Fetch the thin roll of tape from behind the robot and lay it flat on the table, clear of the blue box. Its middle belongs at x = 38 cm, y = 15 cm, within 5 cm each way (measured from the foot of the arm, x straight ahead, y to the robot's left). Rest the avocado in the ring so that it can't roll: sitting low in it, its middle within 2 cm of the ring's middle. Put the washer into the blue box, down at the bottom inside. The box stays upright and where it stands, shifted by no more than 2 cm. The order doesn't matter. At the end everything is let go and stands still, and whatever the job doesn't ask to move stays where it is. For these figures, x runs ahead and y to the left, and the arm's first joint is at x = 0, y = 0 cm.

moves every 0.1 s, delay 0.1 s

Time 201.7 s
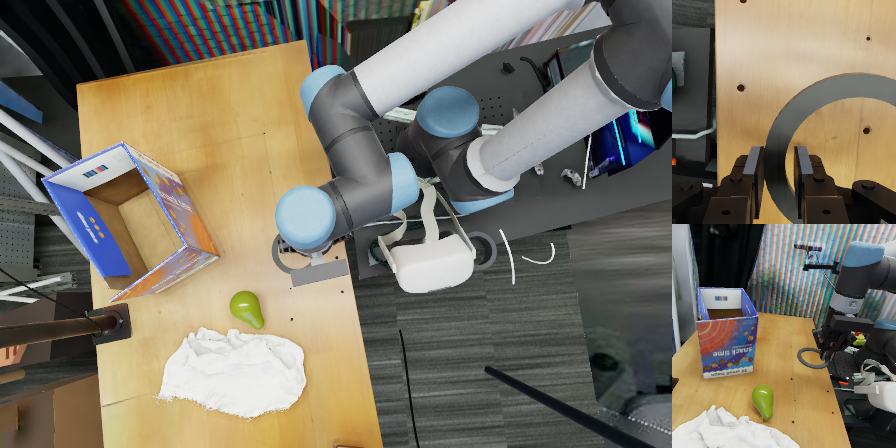C580 R489692276500600500402500482016

R469516545500518499490
R477513538500514499490
R485510529500511499490
R492508518500506500490
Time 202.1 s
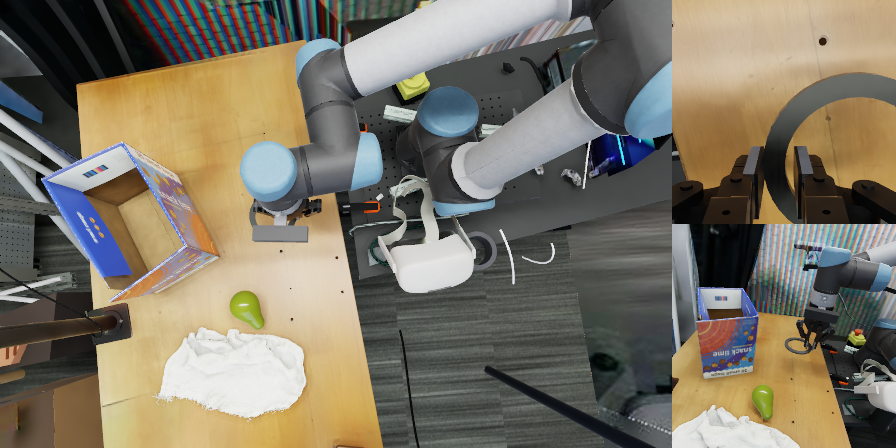C580 R478697291500600500400500503016

R498505508500503499490
R500504503
R501503501
R501502501
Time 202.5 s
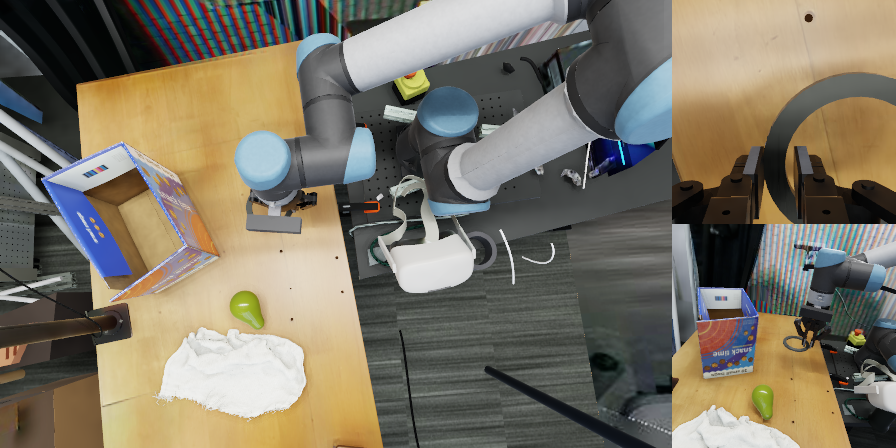C580 R476698294500600500400500507016

R501501501
R501502501
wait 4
R500507500
R498524500
R497545499
R499557500
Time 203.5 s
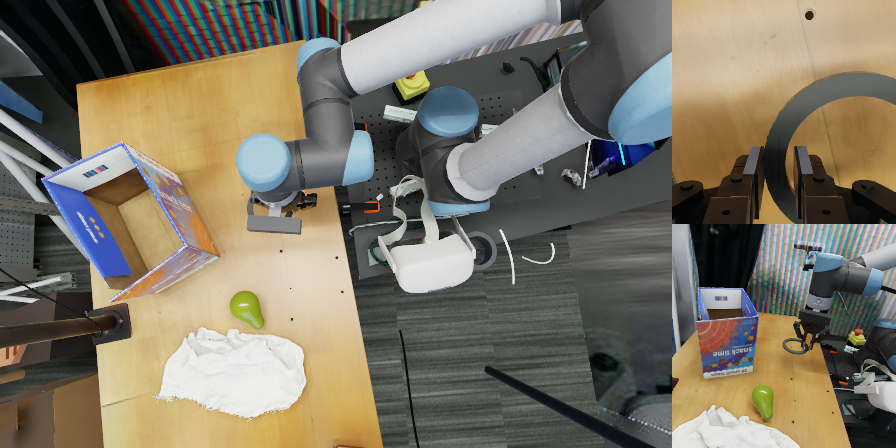C580 R476703295500600500400500507016

R502555500
R504539500
R502519500
R501505500
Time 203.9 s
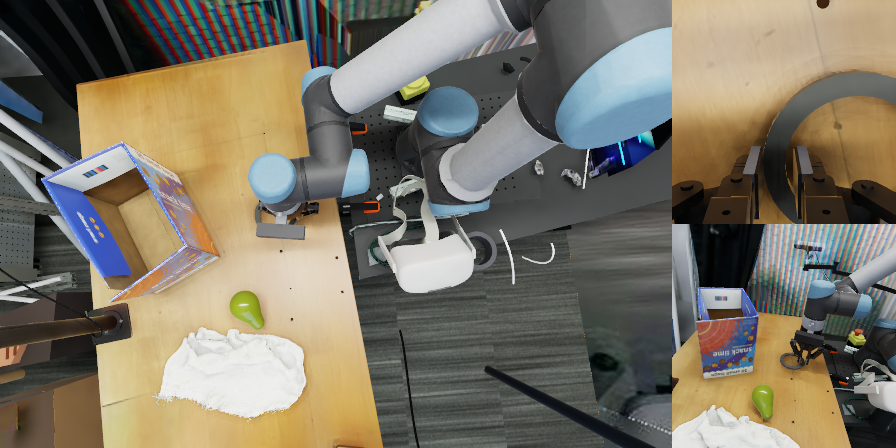C580 R476720295500600500400500507016

hold
hold
hold
R500500500500500500514
R500500500500500500513
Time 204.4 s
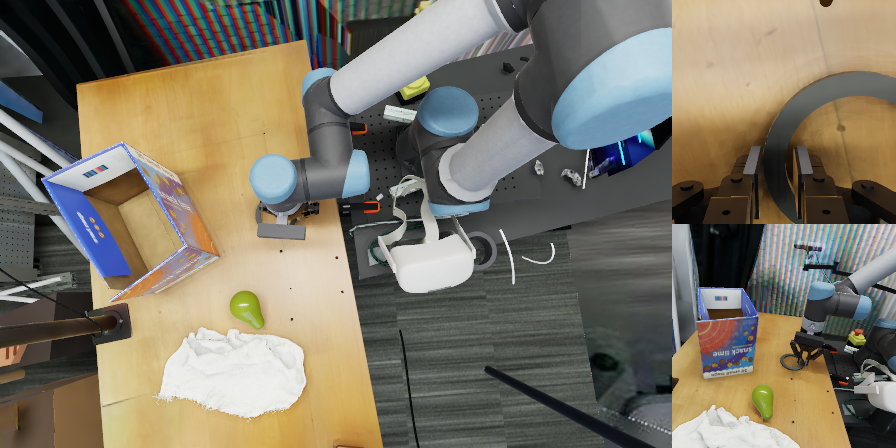C580 R476721295500600500400500507016

R500500500500500500513
R500500500500500500507
hold
hold
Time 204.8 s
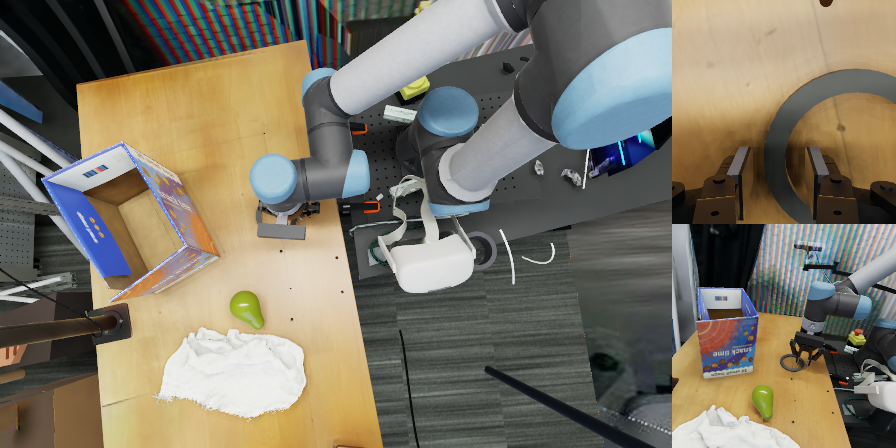C580 R476721295500600500400500507029

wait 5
R499486496500499500500
R497472493500497500500
R488460477500491501521
R481460465500485501521
R476460453500481501538
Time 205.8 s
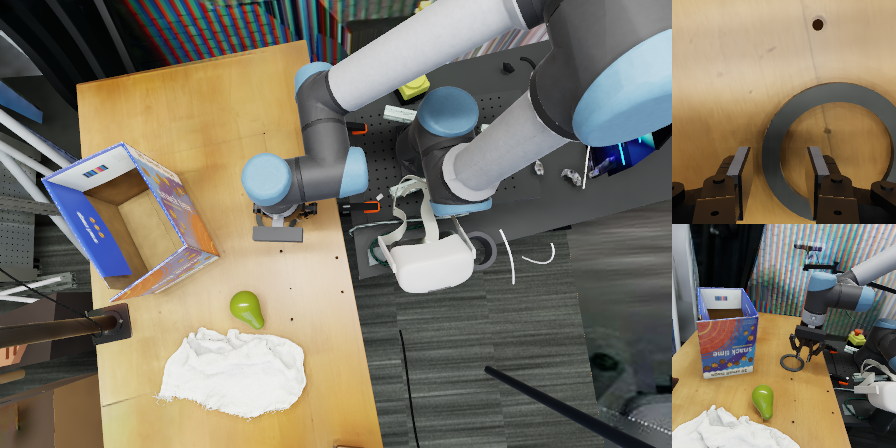C580 R474712290500600500400500500035

R476461453500481500526
R476462452500481500529
R476462453500481500520
R476462452500480500517
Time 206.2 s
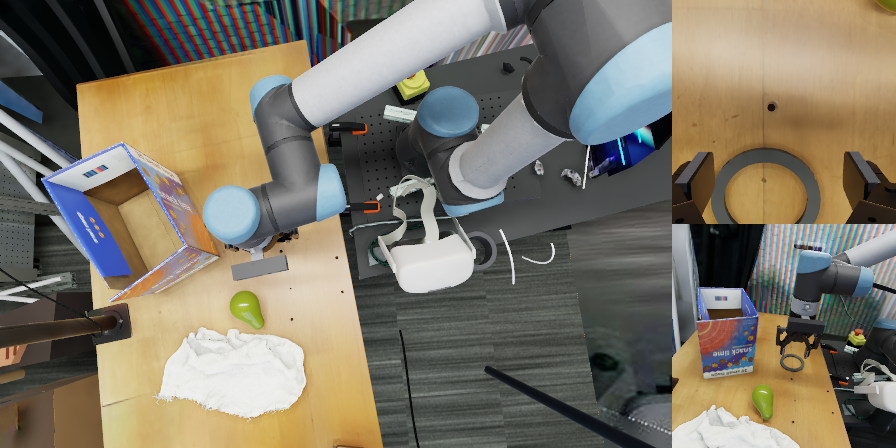C580 R465698274500600500403500477071

R476462452500480500509
R476463452500480500506
R476463452500481500500
R476462452500481500500
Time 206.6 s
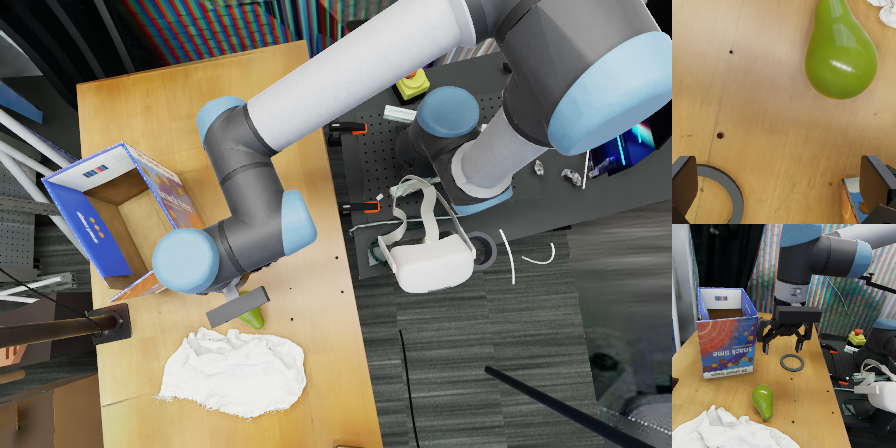C580 R456685257501600500411500454084

R476462452500481500500
R485476469500487501500
R493490486500494501500
hold
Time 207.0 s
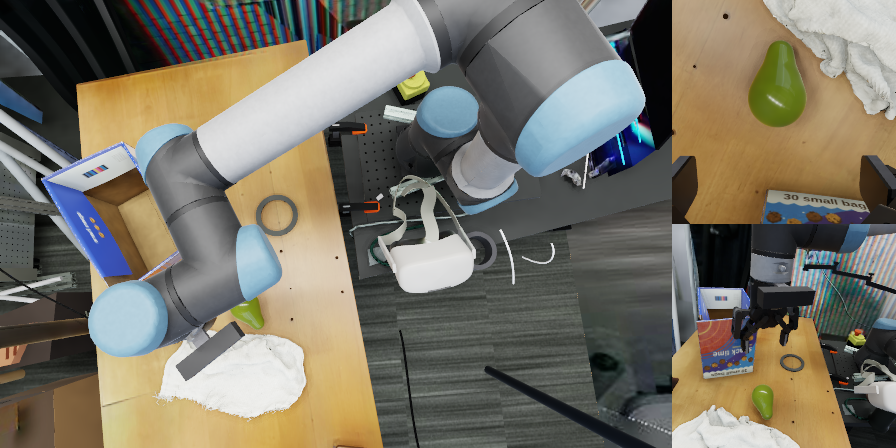C580 R449674243500600500422500438084

hold
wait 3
R499509499
R498534498500502500500
R498564498500505500500
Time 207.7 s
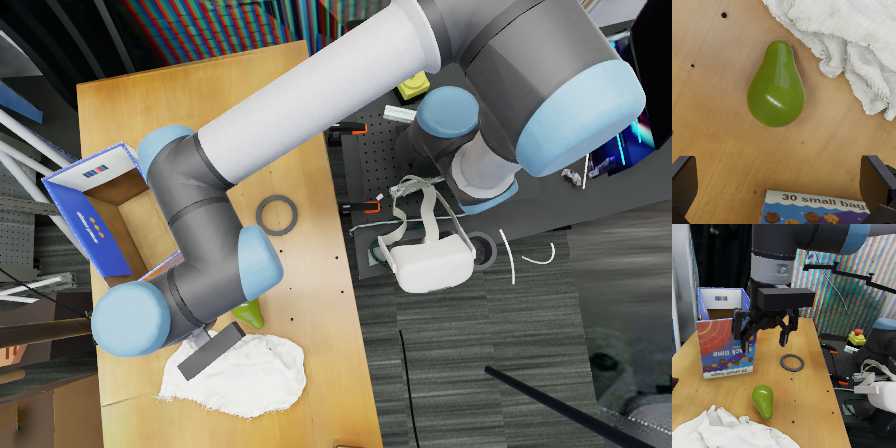C580 R449676243500600500422500438084

R502584500500507499500
R506581502500506499500
R508560503500504499500
R505530502
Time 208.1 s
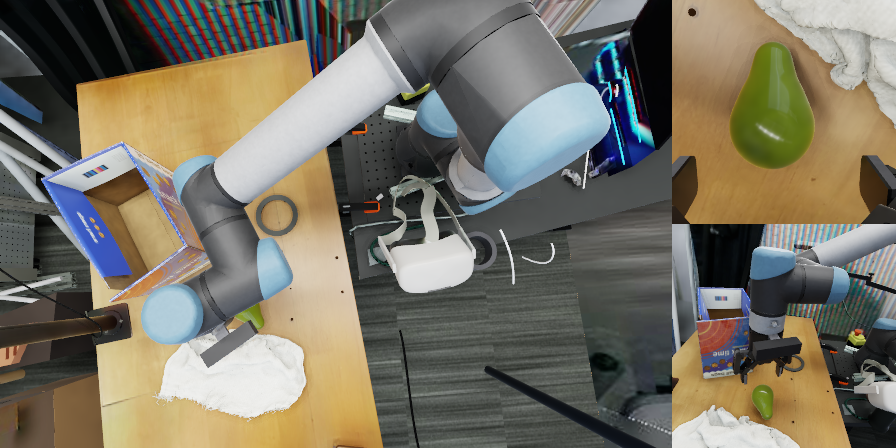C580 R449702243500600500418500443084

R503510501
R501503500
R501503500
R501502500
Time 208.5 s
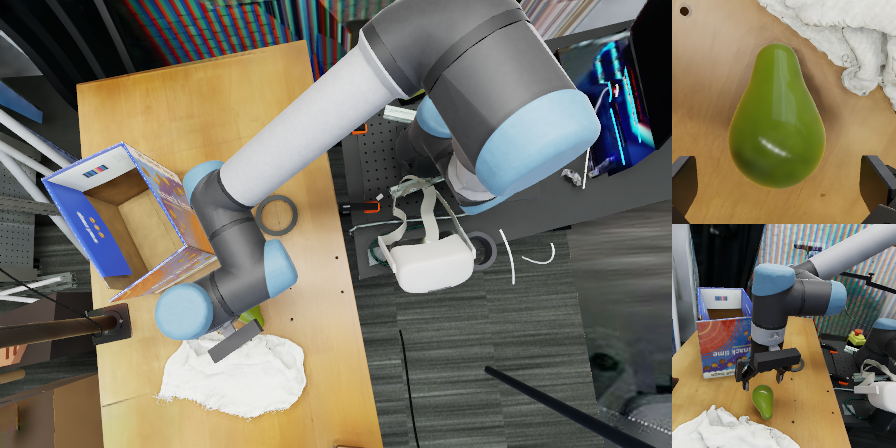C580 R450706243500600500417500444084

hold
hold
R500513500
R500536500
R500546500
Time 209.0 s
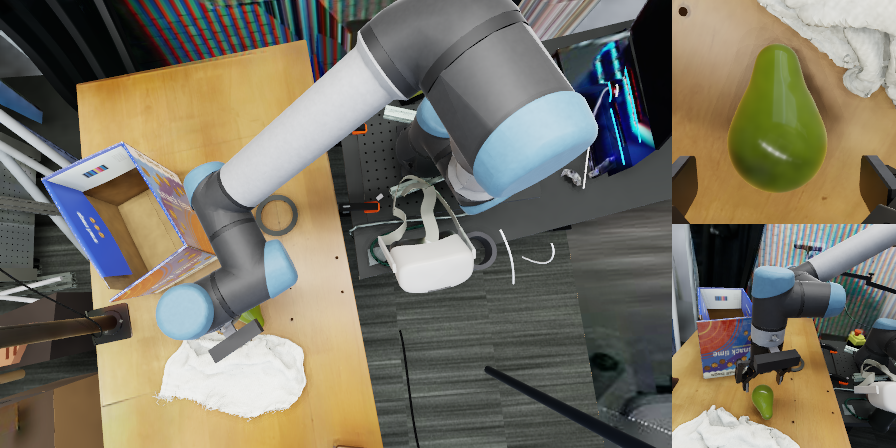C580 R450709243500600500417500444084

R500531500
R500510500
hold
hold
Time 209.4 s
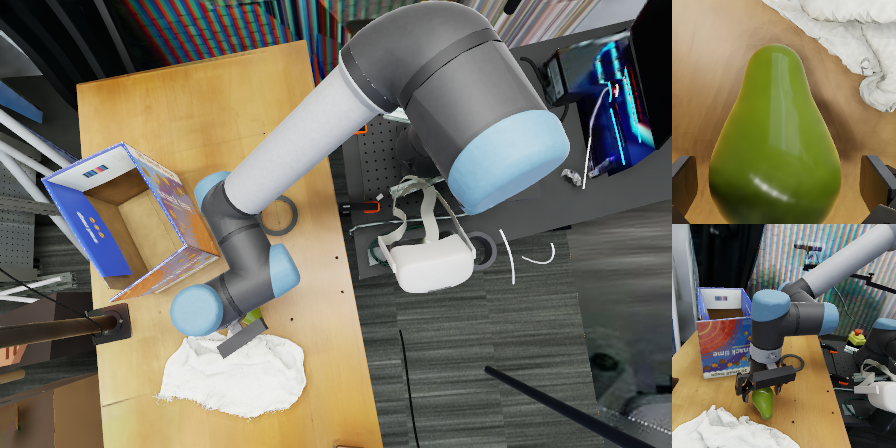C580 R450719243500600500417500444084

hold
R500500500500500500485
R500500500500500500485
R500500500500500500485
hold
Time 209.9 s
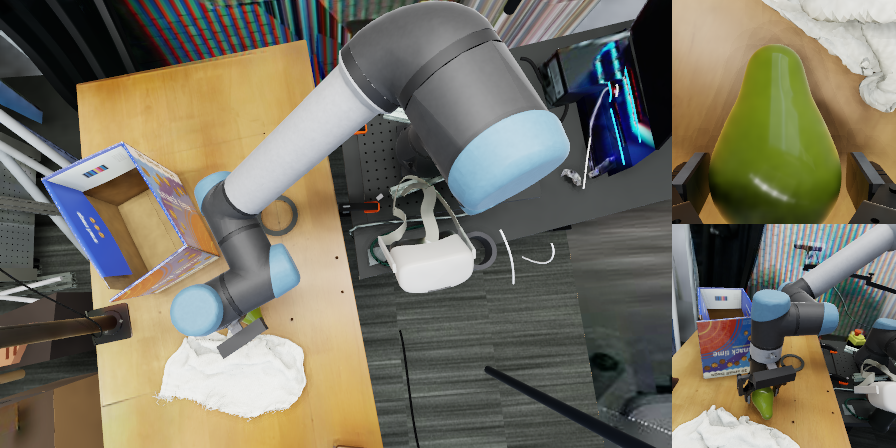C580 R450719243500600500417500444070

hold
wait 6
R500500500500500500493
R500499500500500500493
R500499500500500500487
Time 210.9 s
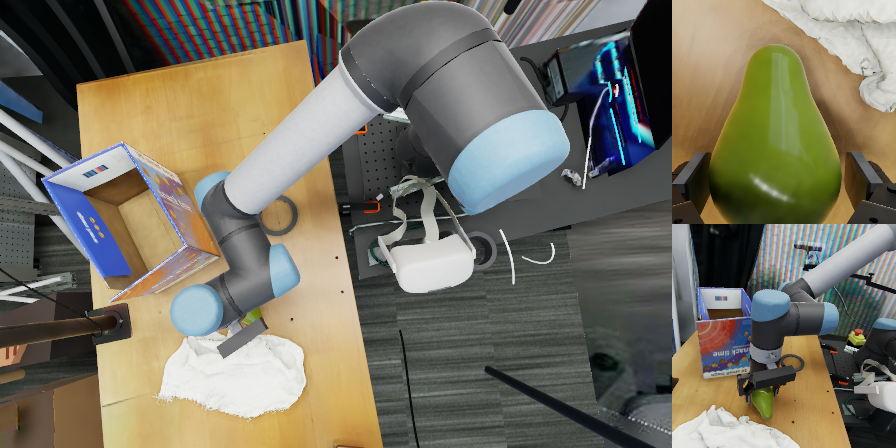C580 R450719243500600500417500444063

R500498500500500500493
R500498500500500500485
R500498500500500500488
R500498500500500500460
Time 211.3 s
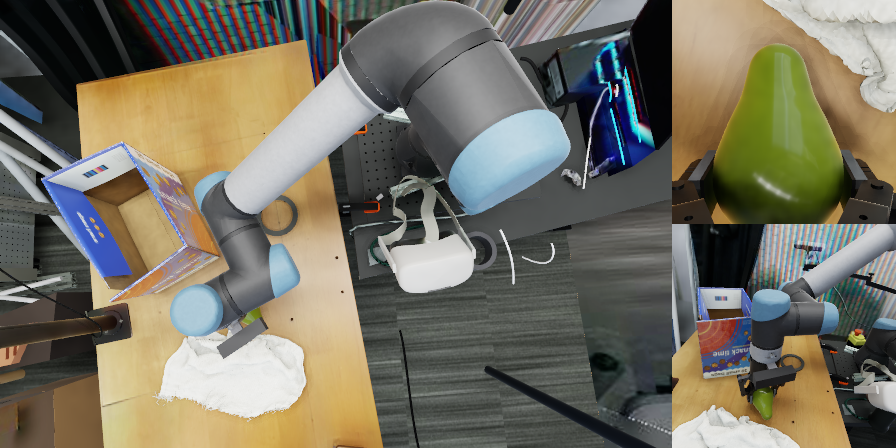C580 R450718243500600500417500444058

R500498500500500500460
R500498500500500500460
R500498500
R500498500
R500498500
R500498500
R500498500
R500498500
R500498500
R500486503
R501475507
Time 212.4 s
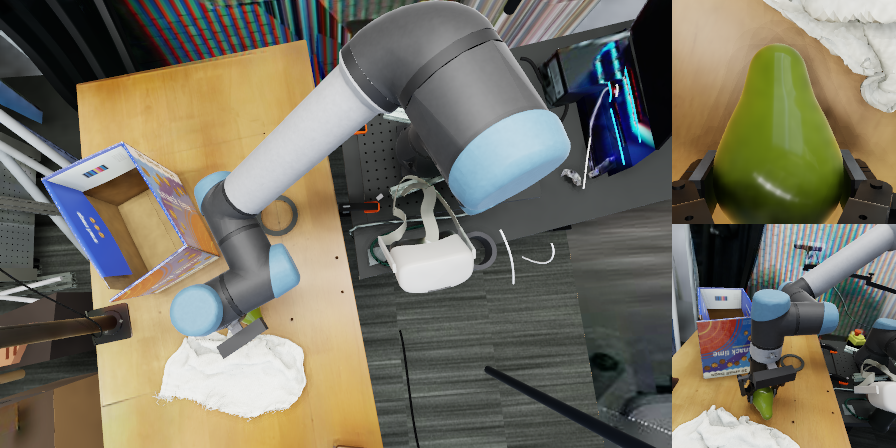C580 R450718243501600500417501444057

R504465521
R506465532
R508464542
R509465543
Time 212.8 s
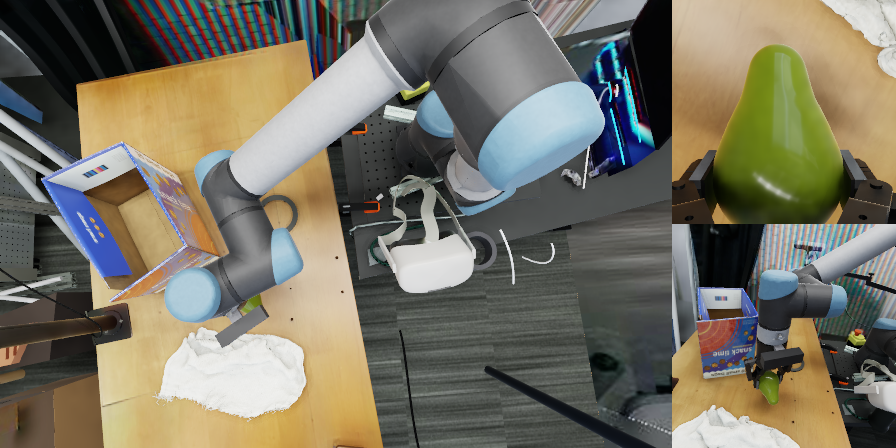C580 R453707253501600500417501444057

R510465545
R510466545
R506477530
R502489514
